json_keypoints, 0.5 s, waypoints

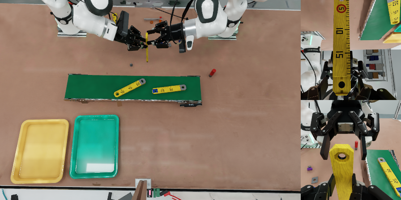R 294 -7 248, 1 87 -50, 100 -1 0, 34. L 296 13 298, 0 -95 -31, 100 0 1, 60. Camera 865 19 1036, -32 1 -95, -1 100 1
{"right": {"points": [293.5, -110.7, 308.0, 267.1, -6.4, 248.2, 321.2, -6.8, 248.3]}, "left": {"points": [295.8, 127.1, 335.3, 335.9, 12.9, 298.8, 256.4, 13.0, 297.8]}}

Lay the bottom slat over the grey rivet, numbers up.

{"right": {"points": [293.8, -111.6, 307.2, 284.6, -7.3, 247.8, 304.7, -7.5, 247.8]}, "left": {"points": [295.0, 128.2, 335.2, 334.1, 13.8, 298.1, 254.3, 14.5, 297.6]}}
